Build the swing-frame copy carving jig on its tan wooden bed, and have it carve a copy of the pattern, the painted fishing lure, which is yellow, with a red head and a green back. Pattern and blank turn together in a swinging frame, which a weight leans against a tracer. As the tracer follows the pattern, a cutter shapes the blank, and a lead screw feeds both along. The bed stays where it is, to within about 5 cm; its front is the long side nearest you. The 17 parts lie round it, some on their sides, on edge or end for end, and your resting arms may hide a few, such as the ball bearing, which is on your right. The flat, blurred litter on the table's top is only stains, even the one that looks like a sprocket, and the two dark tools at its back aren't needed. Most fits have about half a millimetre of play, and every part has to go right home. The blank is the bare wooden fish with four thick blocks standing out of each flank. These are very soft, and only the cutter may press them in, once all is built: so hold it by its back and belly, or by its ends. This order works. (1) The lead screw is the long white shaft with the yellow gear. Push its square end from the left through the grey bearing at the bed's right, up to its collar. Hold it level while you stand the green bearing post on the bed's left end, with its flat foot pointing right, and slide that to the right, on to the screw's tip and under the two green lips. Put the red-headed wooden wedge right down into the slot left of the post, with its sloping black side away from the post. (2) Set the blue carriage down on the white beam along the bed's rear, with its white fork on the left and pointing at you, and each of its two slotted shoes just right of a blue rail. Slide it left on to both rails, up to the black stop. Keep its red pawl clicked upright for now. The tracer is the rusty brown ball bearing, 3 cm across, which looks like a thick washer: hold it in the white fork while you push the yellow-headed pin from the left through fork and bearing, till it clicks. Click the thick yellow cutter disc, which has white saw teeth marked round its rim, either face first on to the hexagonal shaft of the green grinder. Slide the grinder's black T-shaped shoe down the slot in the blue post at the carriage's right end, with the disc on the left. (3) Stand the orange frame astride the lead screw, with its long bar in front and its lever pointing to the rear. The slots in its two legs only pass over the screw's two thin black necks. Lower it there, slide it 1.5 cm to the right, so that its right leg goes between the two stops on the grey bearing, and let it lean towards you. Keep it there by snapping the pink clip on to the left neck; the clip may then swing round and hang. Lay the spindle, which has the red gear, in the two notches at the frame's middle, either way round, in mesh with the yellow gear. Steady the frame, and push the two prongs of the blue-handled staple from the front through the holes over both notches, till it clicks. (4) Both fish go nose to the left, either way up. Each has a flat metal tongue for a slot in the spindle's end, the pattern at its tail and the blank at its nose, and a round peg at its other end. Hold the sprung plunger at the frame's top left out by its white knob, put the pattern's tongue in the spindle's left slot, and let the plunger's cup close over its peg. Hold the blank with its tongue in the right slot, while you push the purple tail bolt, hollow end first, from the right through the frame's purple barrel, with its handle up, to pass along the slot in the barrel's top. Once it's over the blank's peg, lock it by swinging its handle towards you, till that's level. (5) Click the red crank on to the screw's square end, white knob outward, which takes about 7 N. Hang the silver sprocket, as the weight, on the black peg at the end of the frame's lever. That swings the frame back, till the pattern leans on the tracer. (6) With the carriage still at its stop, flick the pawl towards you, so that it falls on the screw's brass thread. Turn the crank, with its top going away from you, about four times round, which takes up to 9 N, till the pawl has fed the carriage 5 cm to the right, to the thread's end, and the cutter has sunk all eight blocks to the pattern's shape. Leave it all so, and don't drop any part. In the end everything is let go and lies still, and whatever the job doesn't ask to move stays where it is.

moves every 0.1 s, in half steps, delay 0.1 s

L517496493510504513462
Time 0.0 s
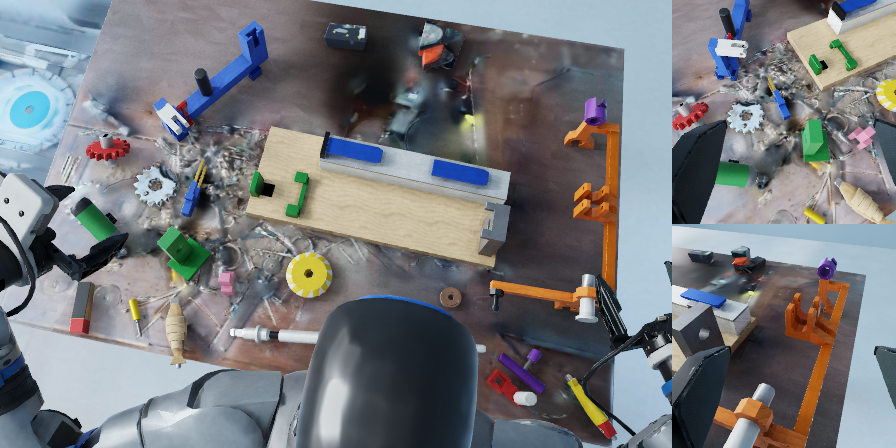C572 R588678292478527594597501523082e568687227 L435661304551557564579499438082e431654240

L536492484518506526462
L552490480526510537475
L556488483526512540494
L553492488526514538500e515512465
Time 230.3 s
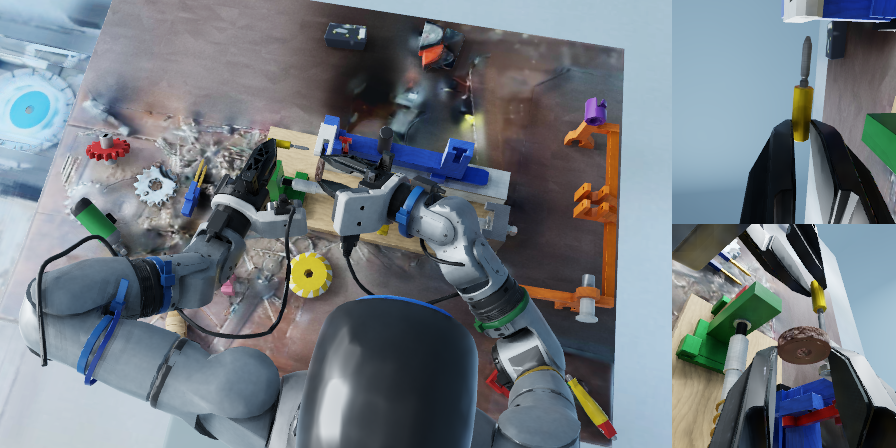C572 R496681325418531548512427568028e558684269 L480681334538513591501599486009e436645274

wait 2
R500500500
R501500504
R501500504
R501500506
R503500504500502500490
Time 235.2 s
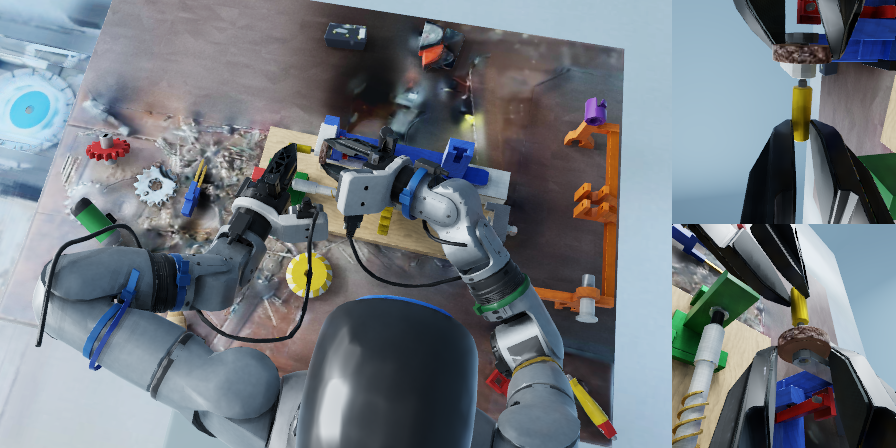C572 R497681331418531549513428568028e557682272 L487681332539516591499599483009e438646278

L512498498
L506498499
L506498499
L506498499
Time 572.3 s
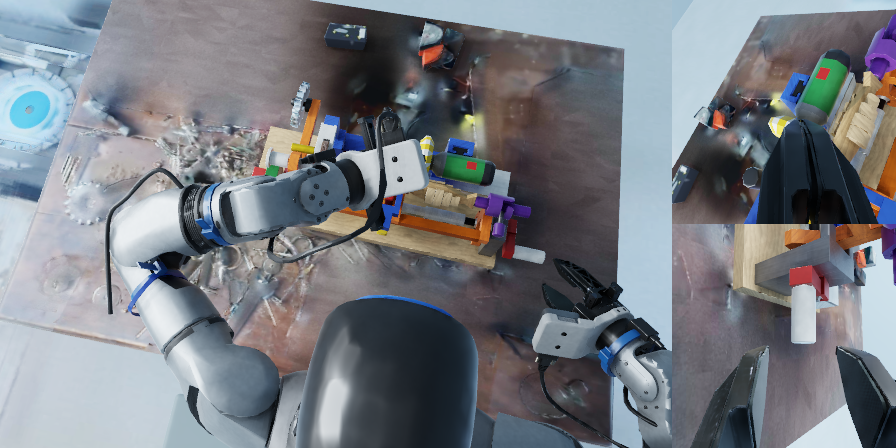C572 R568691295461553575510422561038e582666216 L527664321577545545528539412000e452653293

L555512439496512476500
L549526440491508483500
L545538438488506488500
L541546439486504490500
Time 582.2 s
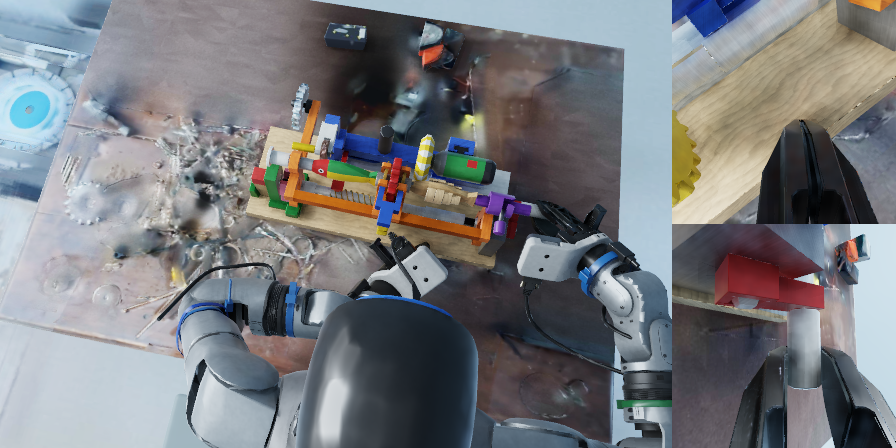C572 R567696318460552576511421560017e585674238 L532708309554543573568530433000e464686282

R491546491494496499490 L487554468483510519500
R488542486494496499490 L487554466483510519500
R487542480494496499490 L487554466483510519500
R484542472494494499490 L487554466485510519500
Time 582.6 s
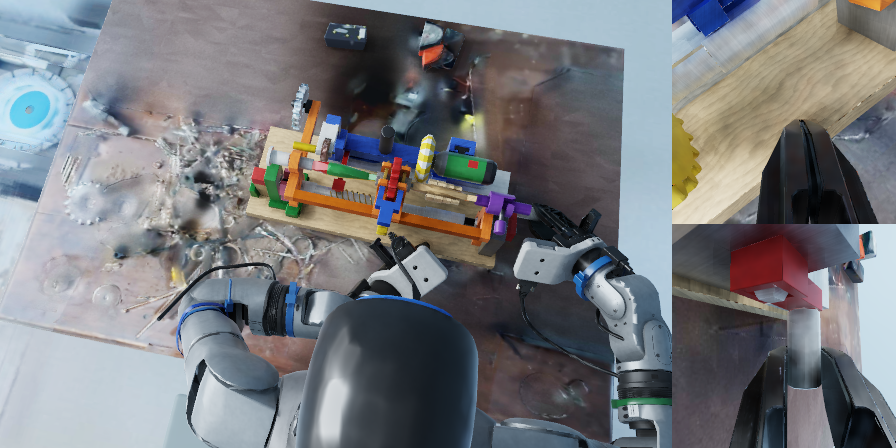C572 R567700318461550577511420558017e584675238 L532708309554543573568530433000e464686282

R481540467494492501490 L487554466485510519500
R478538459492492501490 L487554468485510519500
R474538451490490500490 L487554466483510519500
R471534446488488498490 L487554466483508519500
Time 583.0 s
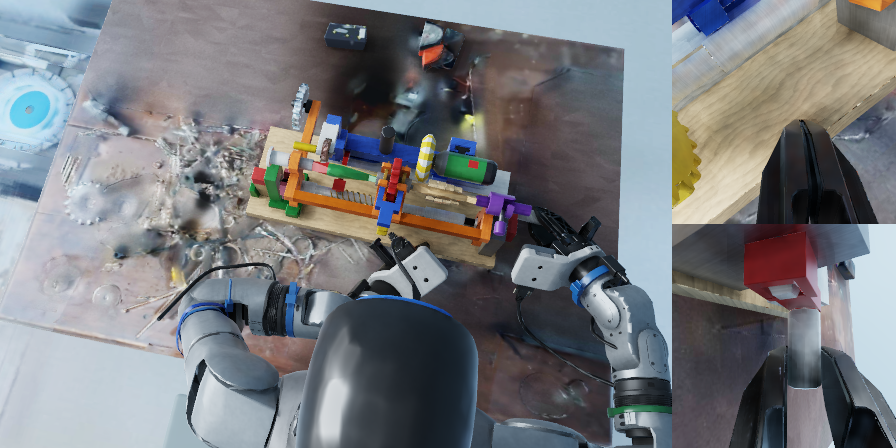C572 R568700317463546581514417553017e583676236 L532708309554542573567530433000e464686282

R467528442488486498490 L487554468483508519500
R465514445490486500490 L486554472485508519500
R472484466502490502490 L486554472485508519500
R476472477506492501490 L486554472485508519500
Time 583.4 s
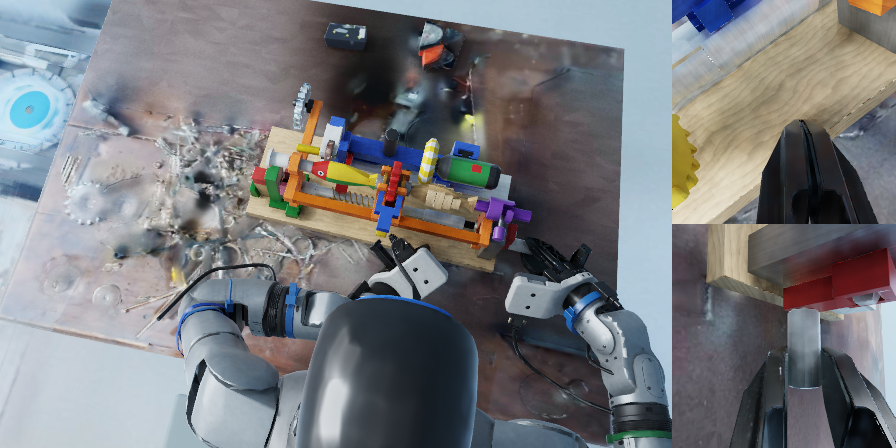C572 R565706308461553575511421561017e583675229 L532708308554543572567530432000e464686282

R477464483509494503490 L486554472485508519500
R480456489509494503490 L486554472485508519500
R481450495511494504490 L486554472485508519500
R484444500513496504490e498496490 L486554472485508519500
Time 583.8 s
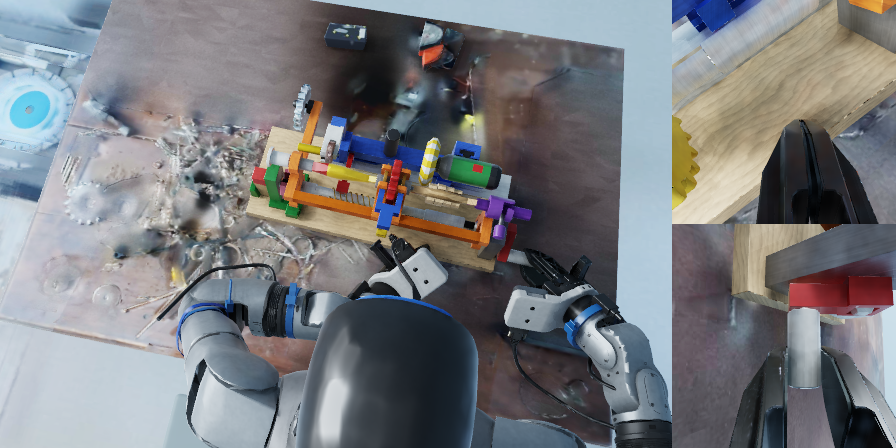C572 R564703303461554574510422562017e583673225 L532708308554543572567530432000e464686282

R487440508515498504490e499498494 L486554472485508519500
R490436516515498504490 L486554472485508519500
R493432521517498504490 L486554472485508519500
R496434529517500504490 L486554472485508519500
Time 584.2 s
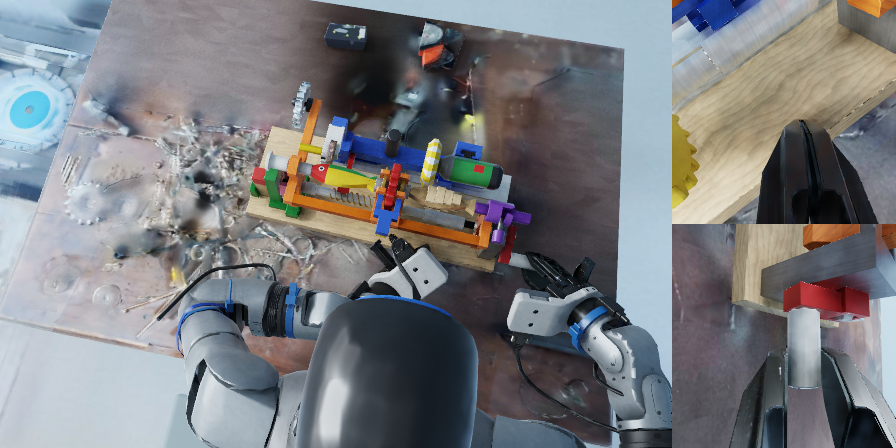C572 R564699302460556572509424564017e583671223 L532708308554543572567530432000e464686282

R500434536519502505490 L486554472485508519500
R501436544519502505490 L486554472485508519500
R504434552523502503490 L486554472485508519500
R507440556523504503490 L485552470485508519500
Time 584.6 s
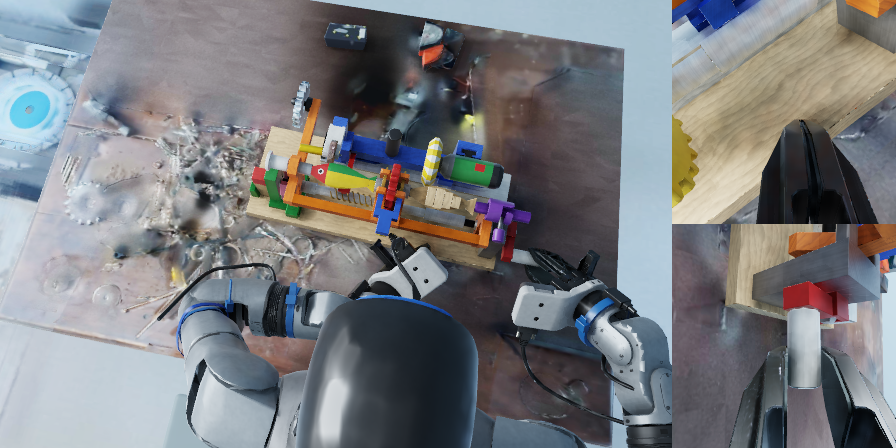C572 R564696303459558570508425566017e584670225 L532708309554543573567530432000e464686282

R505456548519504503490 L485554468483510519500
R502482528507502503490 L485554468483510519500
R501486518505500503490 L485554468483508519500
R501490518 L485554468483508519500
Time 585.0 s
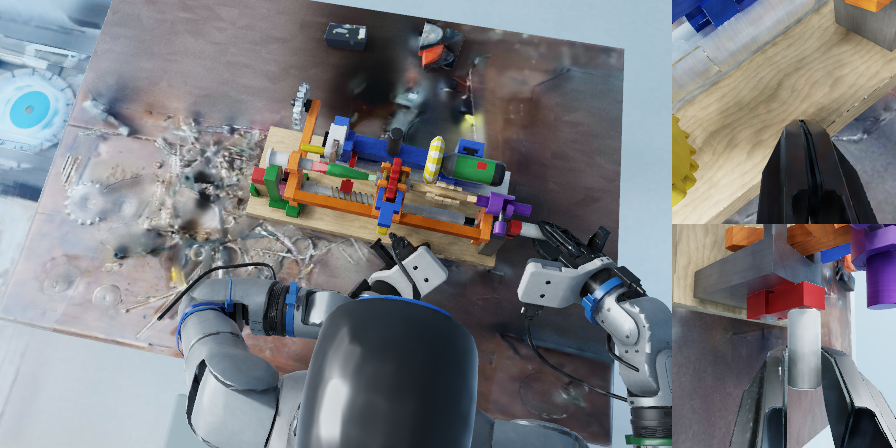C572 R565690309461553575509421560017e586670230 L532708309554542573567530432000e464686282

R501490518 L485554468485508519500
R501492520 L485554468485508519500
R501494520 L485554468485508519500
R501494520504502501490 L485554468485508519500
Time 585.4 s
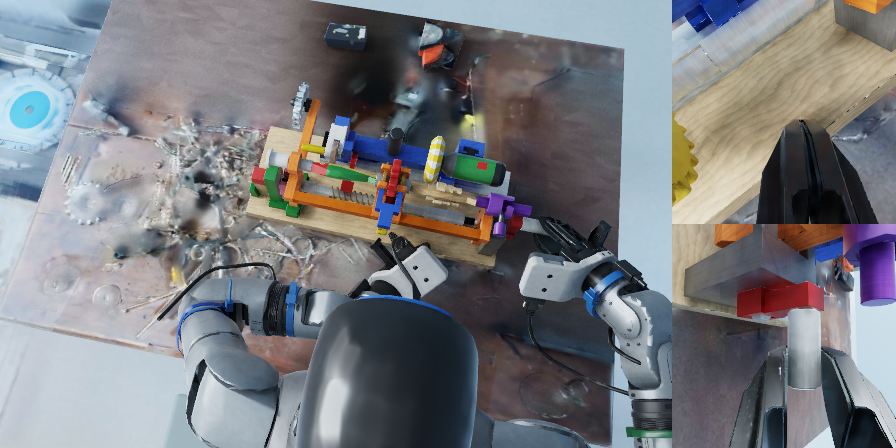C572 R566690311460553575510421561017e586670231 L532708309554543573567530432000e464686282

R500494514 L485554468485508519500
R500494510 L485554468485508521500
R500494510 L485554468485508521500
R500492510 L485554468485508519500
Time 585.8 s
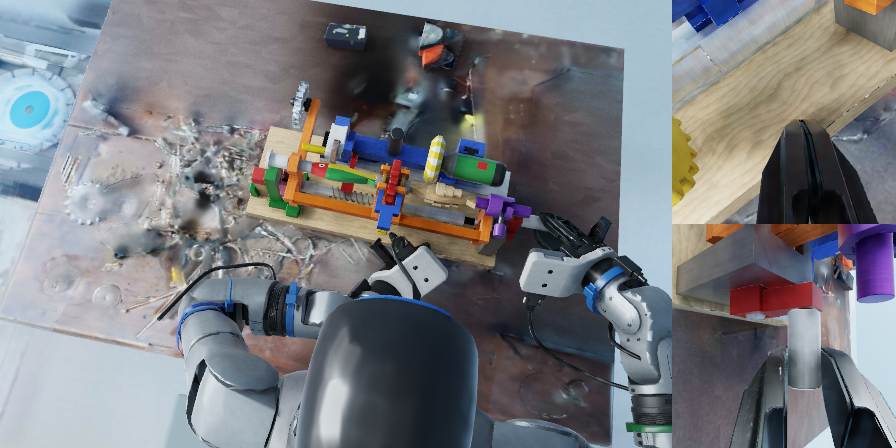C572 R566690312460553575510421561017e586670232 L532708309554543573567530433000e464686282

R499494508 L485554468483510519500
R499492508 L485554468483510519500
R499492508 L485554468483510519500
R499492508 L485554468483508519500
R501498518 L485554468483508519500
R504506528502500500490 L485554468485508519500
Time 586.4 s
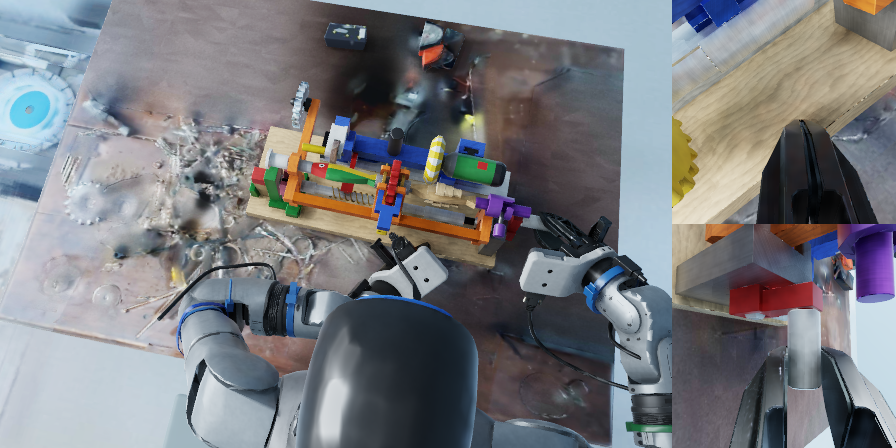C572 R566690312460553575510421561017e586670233 L532708309554543573567530432000e464686282

R505516532 L485554468485508519500
R504522528500500500490 L485554468485508519500
R501530520 L485554468485508519500
R500534516498500500490 L485554468485508519500
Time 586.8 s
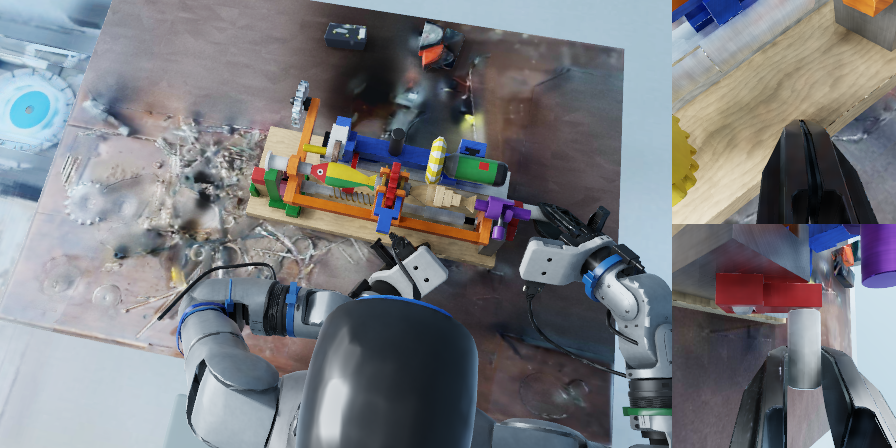C572 R567693317460553575510421561017e586672237 L532708309554543573567530432000e464686282

R498538510 L485554468485508519500
R497542505496496499490 L485554466483508519500
R493542497 L485554468485508519500
R491544491496496499490 L485554468485508519500
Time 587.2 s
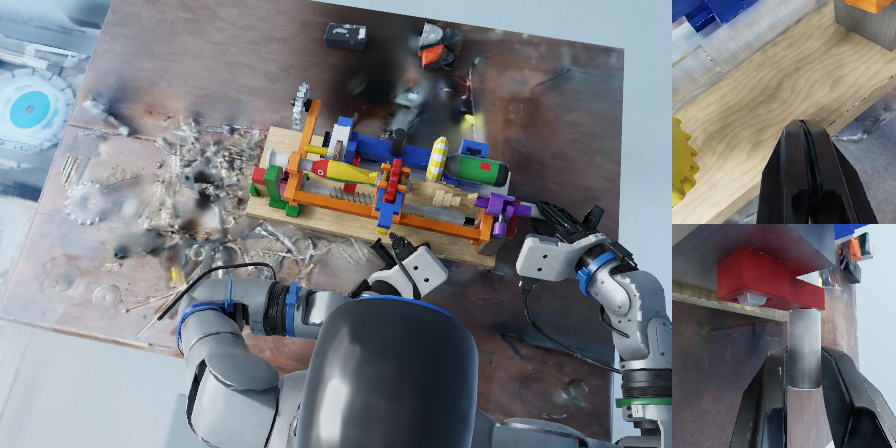C572 R567697319460552576511421560017e585674239 L532708309554543573567530432000e464686282

R488540486496496499490 L485554468485508519500
R485542480494496501490 L485554468485508519500
R484536474496494501490 L485554468485508519500
R481540467494492501490 L485554468485508519500
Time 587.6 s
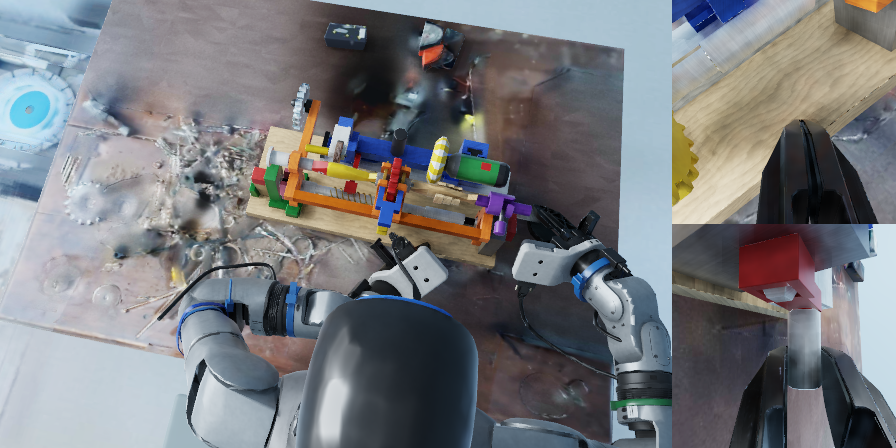C572 R567701318461550577511419558017e584675238 L532708309554543573567530432000e464686282

R478530461494492499490 L485554468485508519500
R475526457494490499490 L485554468483508519500
R471518454496488499490 L485554468483508519500
R472500462502490500490 L485554468483508519500
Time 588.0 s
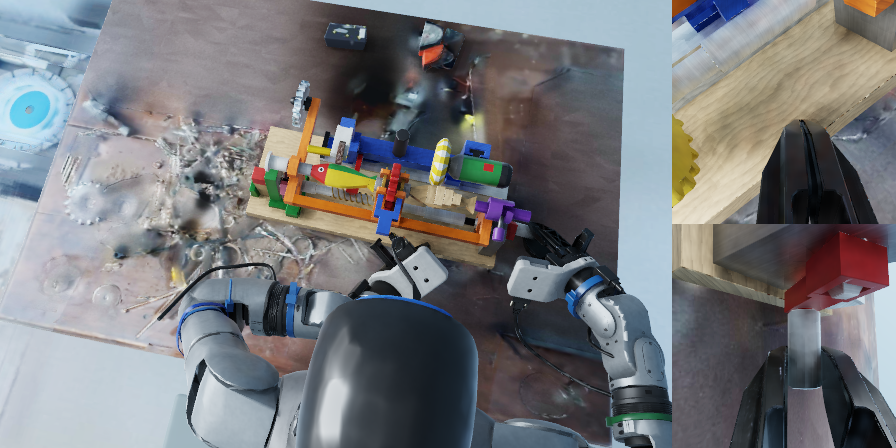C572 R566705313461552576512421560017e583675234 L532708309554543573567530432000e464686282

R475486471504492499490 L485554468485508519500
R478478475506492501490 L485554468485508519500
R479470479506492501490 L485554468485508519500
R479462483509494503490 L485554468485508519500
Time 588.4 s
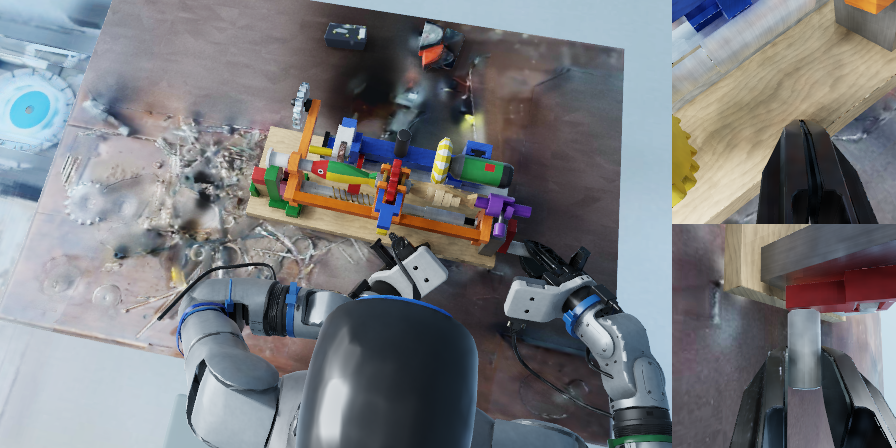C572 R565705307461553575510421561017e583674228 L532708309554543573567530432000e464686282

R482456489509496503490 L485554468485508519500
R485452492509496503490 L485554468485508519500
R486448500510496502490 L485554468485508519500
R489444506511498504490 L485554468485508519500
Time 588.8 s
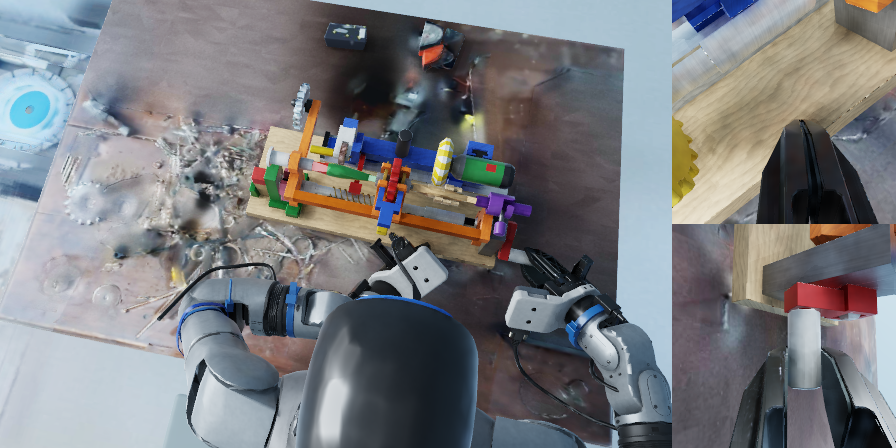C572 R564701303460553575509421561017e583672225 L532708309554543573567530432000e464686282

R492444511511498504490 L485554468485508519500
R495442517513500504490 L485554468485508519500
R497446523513500504490 L485554468485508519500
R498450527510502502490 L485554468485508519500
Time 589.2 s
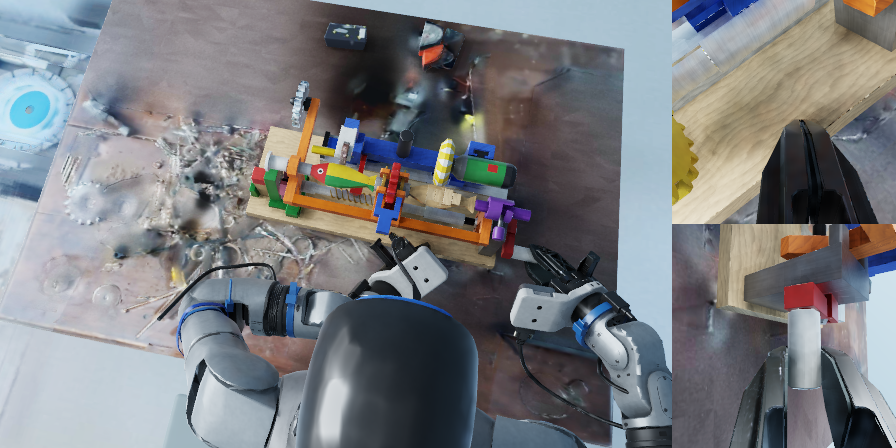C572 R564695303460553575509421561017e584669224 L532708309554543573567530432000e464686282

R501458532509500503490 L485554468485508519500
R503470530 L485554468485508519500
R505478530504500501490 L485554468485508519500
R505482532 L485554468485508519500
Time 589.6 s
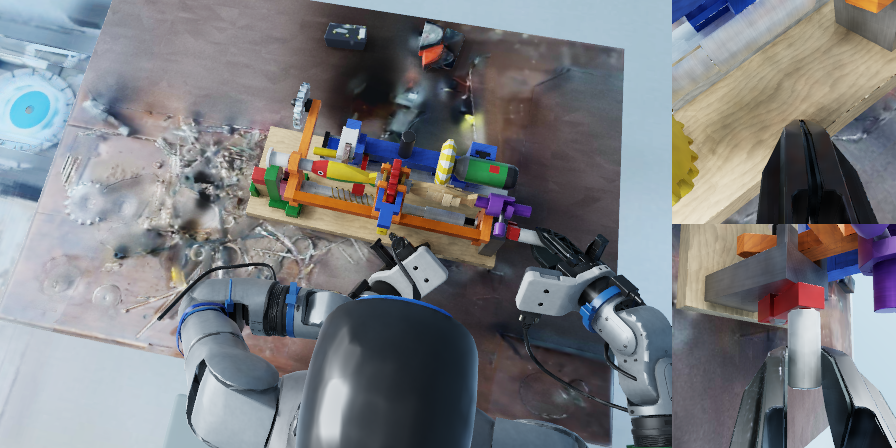C572 R565690308460552576509420559017e586669228 L532708309554543573567530432000e464686282

R505488534502502502490 L485554468483508519500
R507494535 L485554468483508519500
R507502535502502502490 L485554468483508519500
R507508533500502502490 L485554468485508519500
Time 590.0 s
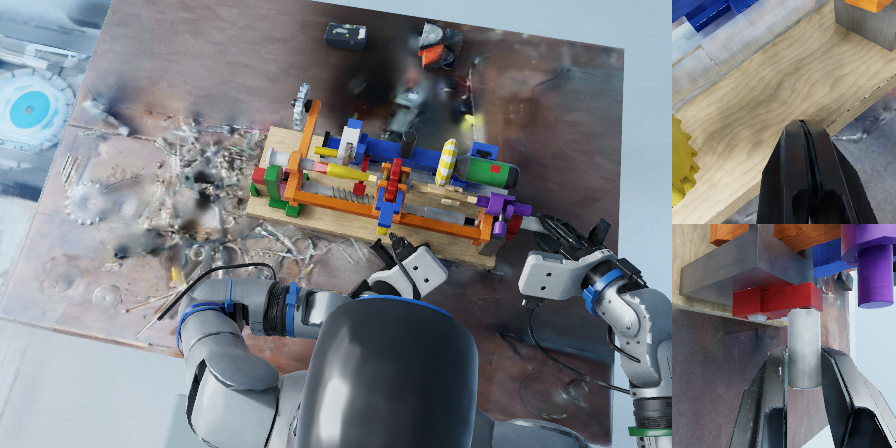C572 R566690312460553575509421560017e587669232 L532708309554543573567530432000e464686282

R505516532 L485554468485508519500
R504524528 L485554468485508519500
R503530522500500500490 L485554468485508519500
R500534516 L485554468485508519500
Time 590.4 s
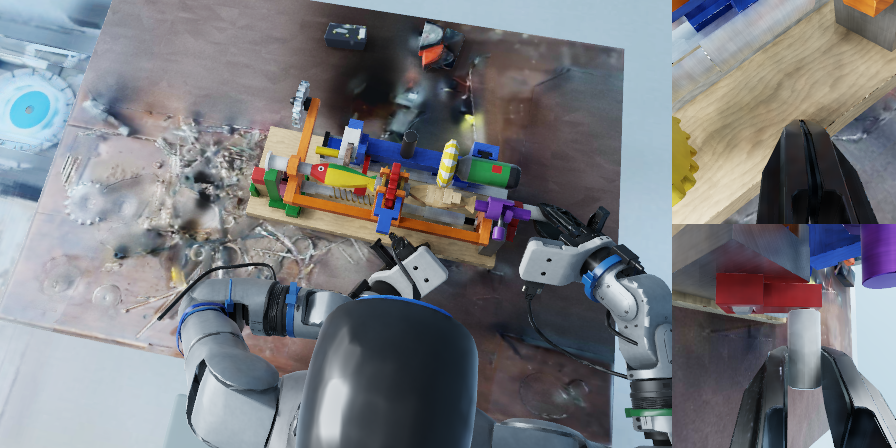C572 R567693316461553575510421561016e586671237 L532708309554543573567530432000e464686282

R498538510498498500490 L485554468485510519500
R497540505 L485554468485508519500
R494530501 L485554468485508519500
R493528497496496499490 L485554468485508519500
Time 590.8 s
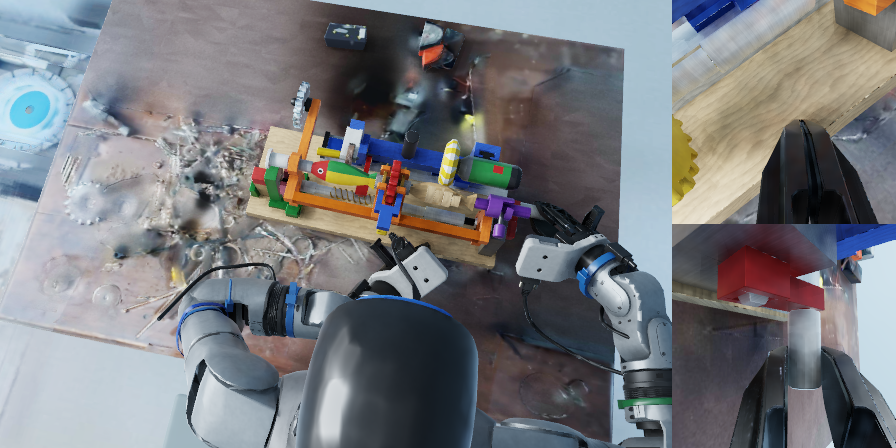C572 R567697318461552576511421560016e585673239 L532708309554542573567530432000e464686282

R491528495496496499490 L485554468485508519500
R491530493496496499490 L485554468485508519500
R491524493 L485554468483508519500
R491522491 L485554468483508519500
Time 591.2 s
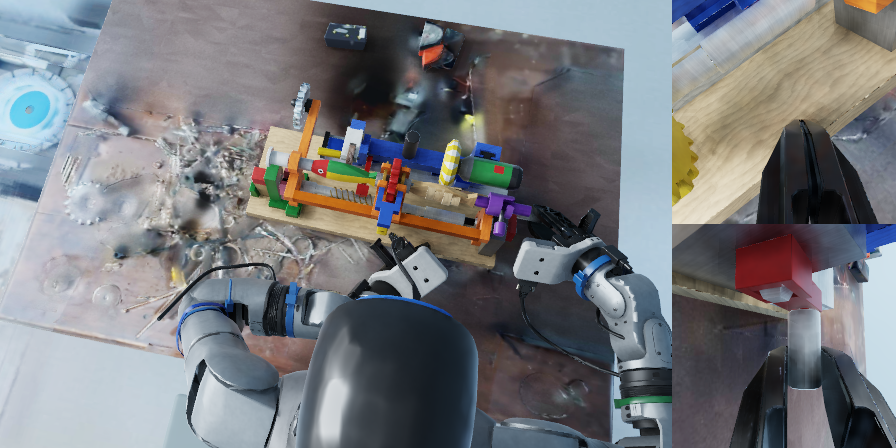C572 R567700318460552576510421560017e585674239 L532708309554542573567530432000e464686282

R488522488 L485554468483508519500
R488526486496496501490 L485554468485508519500
R488524486496494501490 L485554468485508519500
R488520488496494501490 L485554468485508519500
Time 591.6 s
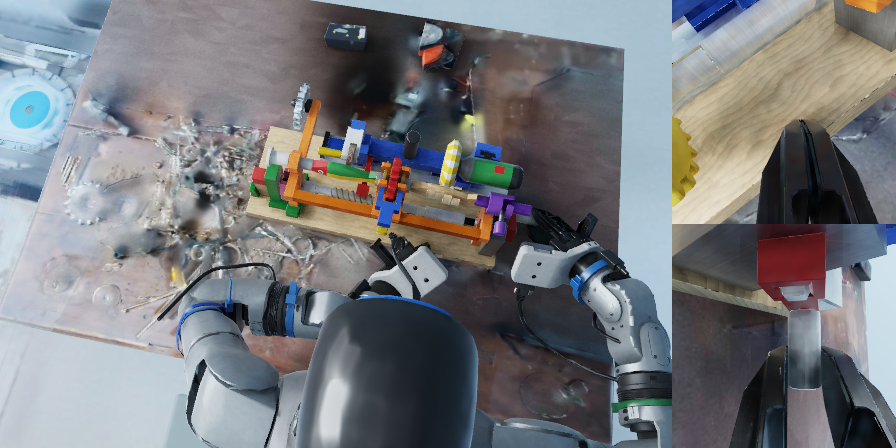C572 R567702318461551576511420559017e584674238 L532708309554542573567530432000e464686282

R488518490496494499490 L485554468485508521500
R489514492496496499490 L485554468485508519500
R489514492494496499490 L485554468485508519500
R489514492494496501490 L485554468483510519500
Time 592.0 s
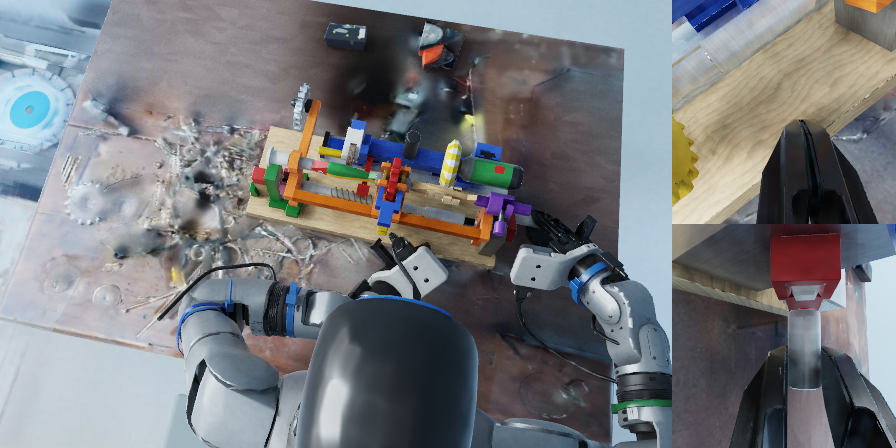C572 R567702317461551576511420559017e584674238 L532708309554542573567530433000e464686282

R489514492494494501490 L485554468483510519500
R489514492496494501490 L485554468483508519500
R489514492494494501490 L485554468485508519500
R489512492494496499490 L485554468485508519500
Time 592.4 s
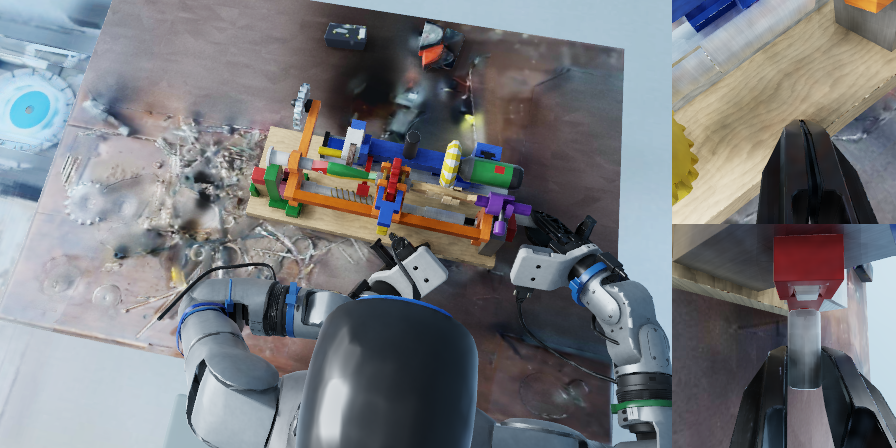C572 R567702317460551576511420559017e584674238 L532708309554543573567530432000e464686282

R489512492494496499490 L485554468485508519500
R485520480496494501490 L485554468485508519500
R481528470496492501490 L485554468485508519500
R478526461496492501490 L485554468485508519500
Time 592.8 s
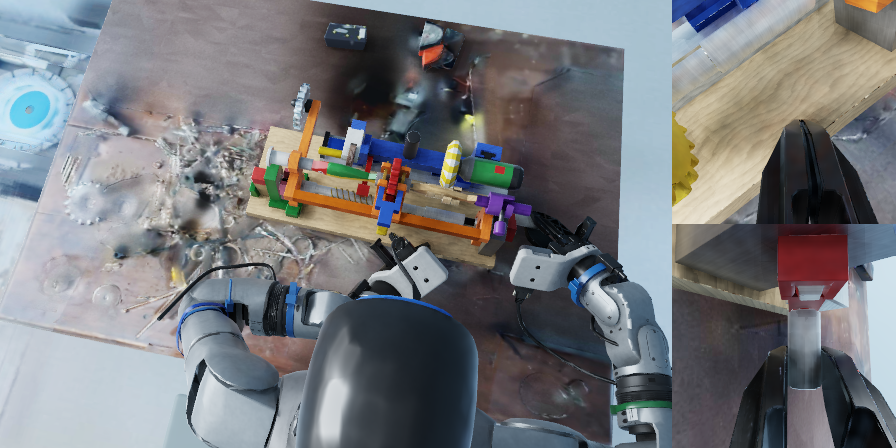C572 R567704316461552576511421560017e584674237 L532708309554543573567530432000e464686282

R478514465500492500490 L485554468483508519500
R478500465502492500490 L485554468483508519500
R477492469504492499490 L485554468483508519500
R477482471504494499490 L485554468485508519500
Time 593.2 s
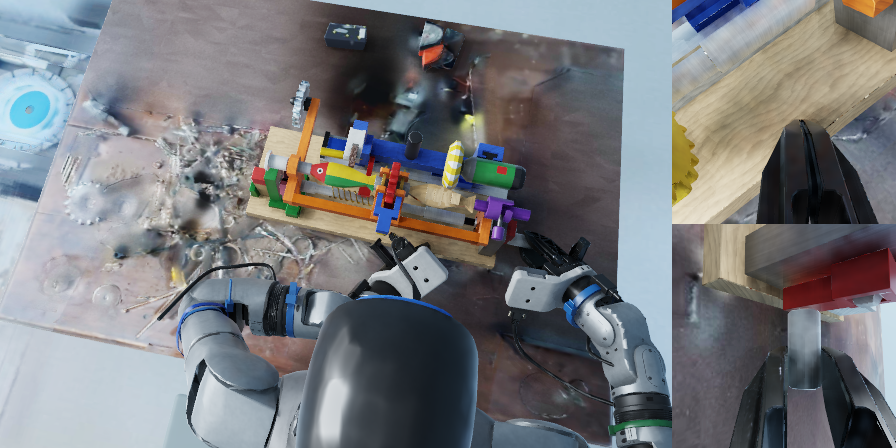C572 R565706310460552575511421561017e584674232 L532708309554543573567530432000e464686282

R478474475506494501490 L485554468485508519500
R481466479506494501490 L485554468485508519500
R481458485507494503490 L485554468485508519500
R482452491509496503490 L485554468485508519500
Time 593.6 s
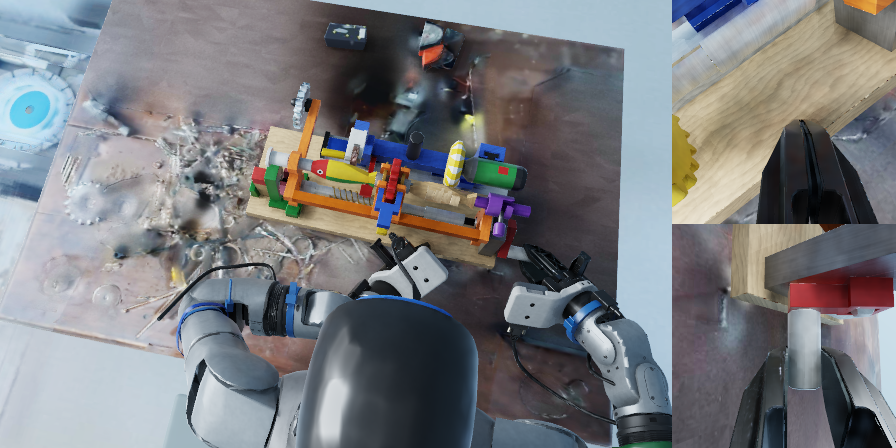C572 R564703305460553575510421560017e584672227 L532708309554543573567530432000e464686282

R485448496510496502490 L485554468485508519500
R486444504510496502490 L485554468485508519500
R489442510511498504490 L485554468485508519500
R493442517511498504490 L485554468485508519500
